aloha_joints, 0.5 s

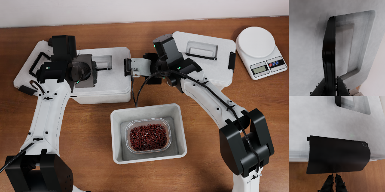R joints 27 120 94 -21 -28 -59, 454 72 145, 32 68 -66, 92 -5 40, 0. L joints 1 103 88 -47 13 -91, 445 215 176, 46 -23 -86, 88 2 47, 7. Camera 82 26 913, 33 3 -94, -3 -100 -4
[0.018, 1.802, 1.534, -0.814, 0.233, -1.584, 0.08, 0.475, 2.097, 1.641, -0.375, -0.483, -1.024, 0.00]

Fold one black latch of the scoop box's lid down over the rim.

[0.014, 1.797, 1.527, -0.802, 0.211, -1.592, 0.00, 0.475, 2.097, 1.644, -0.375, -0.483, -1.024, 0.00]
